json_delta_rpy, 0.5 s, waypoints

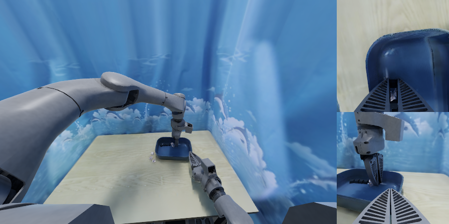R 270 -110 62, 94 22 -26, 23 -97 0, 0. L 384 -32 22, 7 0 -100, -98 16 -7, 15. Base. Camera -120 24 602, 86 1 -51, 0 -100 -1

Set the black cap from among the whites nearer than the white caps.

{"right": {"position": {"x": 0.0, "y": -0.1, "z": 0.0}, "rotation": {"roll": 0.0, "pitch": 0.0, "yaw": -0.1}}, "left": {"position": {"x": 2.1, "y": -0.4, "z": 57.8}, "rotation": {"roll": -0.1, "pitch": -0.3, "yaw": -0.1}, "grip": 0.10}, "base": {"forward": -0.2, "left": 0.2, "turn_left": 0.0}}
